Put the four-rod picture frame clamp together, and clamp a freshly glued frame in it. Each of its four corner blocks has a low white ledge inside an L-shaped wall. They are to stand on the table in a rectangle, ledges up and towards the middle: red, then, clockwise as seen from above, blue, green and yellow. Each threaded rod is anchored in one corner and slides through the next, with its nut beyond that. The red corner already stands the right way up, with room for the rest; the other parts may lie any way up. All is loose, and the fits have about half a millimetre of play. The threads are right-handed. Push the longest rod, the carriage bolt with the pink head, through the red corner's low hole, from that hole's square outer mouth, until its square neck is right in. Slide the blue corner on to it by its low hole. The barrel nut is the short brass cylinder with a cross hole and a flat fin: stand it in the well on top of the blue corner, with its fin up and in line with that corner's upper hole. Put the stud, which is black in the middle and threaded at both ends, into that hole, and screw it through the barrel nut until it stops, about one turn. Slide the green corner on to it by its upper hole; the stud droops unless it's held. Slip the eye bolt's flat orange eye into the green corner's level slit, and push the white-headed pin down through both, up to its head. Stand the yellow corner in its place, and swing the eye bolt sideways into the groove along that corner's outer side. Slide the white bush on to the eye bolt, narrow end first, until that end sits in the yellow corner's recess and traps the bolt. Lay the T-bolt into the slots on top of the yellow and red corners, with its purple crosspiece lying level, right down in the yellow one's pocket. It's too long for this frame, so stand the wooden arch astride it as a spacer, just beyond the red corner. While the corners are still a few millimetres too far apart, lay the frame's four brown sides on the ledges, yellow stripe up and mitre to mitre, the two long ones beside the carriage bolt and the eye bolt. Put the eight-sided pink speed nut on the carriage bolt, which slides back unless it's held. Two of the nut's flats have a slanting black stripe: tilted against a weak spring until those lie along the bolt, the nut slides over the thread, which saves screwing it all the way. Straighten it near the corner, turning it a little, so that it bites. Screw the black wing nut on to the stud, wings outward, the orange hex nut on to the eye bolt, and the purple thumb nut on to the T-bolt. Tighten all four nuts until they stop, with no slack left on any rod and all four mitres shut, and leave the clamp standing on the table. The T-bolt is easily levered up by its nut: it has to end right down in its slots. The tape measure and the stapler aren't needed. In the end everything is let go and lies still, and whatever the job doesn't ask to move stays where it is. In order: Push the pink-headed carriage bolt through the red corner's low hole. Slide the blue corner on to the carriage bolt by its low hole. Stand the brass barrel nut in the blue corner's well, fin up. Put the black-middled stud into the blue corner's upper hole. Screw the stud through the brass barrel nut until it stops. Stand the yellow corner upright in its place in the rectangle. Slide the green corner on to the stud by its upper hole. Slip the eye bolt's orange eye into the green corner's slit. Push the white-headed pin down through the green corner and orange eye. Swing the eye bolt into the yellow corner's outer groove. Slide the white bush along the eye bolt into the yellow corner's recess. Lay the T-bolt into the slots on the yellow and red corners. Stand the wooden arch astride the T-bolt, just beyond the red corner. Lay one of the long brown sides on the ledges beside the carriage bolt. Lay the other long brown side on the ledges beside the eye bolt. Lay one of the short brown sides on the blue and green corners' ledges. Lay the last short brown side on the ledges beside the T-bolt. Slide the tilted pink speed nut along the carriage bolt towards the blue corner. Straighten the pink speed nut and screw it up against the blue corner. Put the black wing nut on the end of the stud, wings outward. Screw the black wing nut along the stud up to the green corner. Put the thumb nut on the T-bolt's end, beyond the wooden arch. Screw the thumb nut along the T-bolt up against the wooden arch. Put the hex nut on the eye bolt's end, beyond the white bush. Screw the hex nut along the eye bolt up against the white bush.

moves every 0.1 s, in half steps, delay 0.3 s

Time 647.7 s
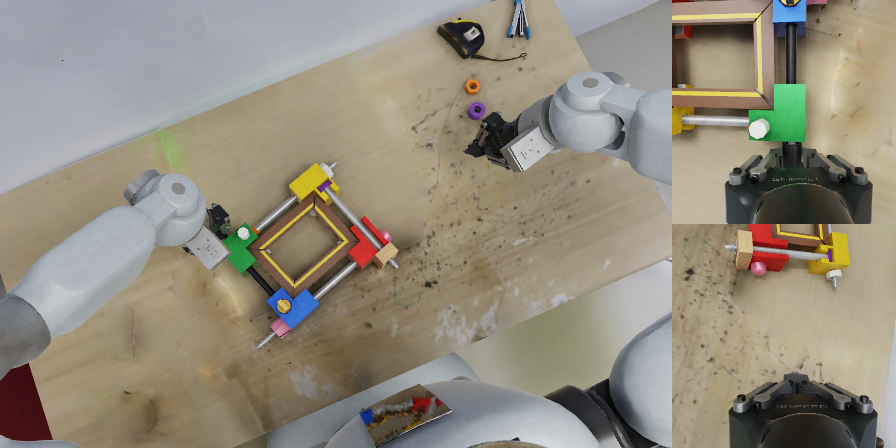C578 R556779341465593514444467576000e650665288 L450801310508599508428512431024e404670244

L496506494522500472490
L492508494523498475504
L491508496523498475490
L489510495521498474493
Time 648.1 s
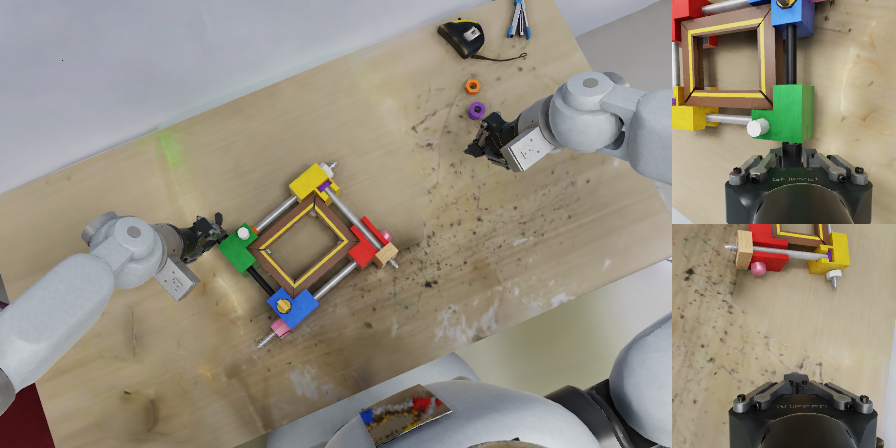C578 R556779341465593514444467576000e650665288 L450801310532590529434543438024e396672226

L487512495521500474493
L485512494522500477493e503540467
L483514493522498477490e507546473
L483516495522496477490
